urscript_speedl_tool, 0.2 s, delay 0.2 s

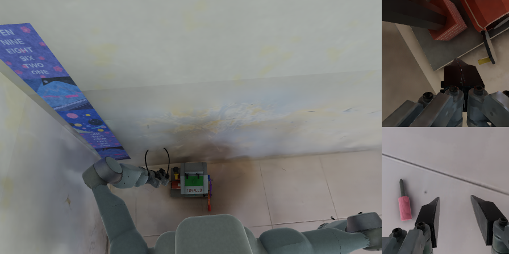R 517 1511 -43, -39 90 -20, -45 0 90, 36. L -148 1503 355, 43 87 23, -44 42 -79, 0. Camera 1572, -1 91 41, 100 1 0

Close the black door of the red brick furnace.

speedl(in_tool([-0.026, -0.067, -0.002, 0.06, -0.10, -0.23]), a=5) # right
rq_move(165) # right
speedl(in_tool([0.000, 0.000, 0.000, 0.00, 0.00, 0.00]), a=5) # left
rq_move(255) # left
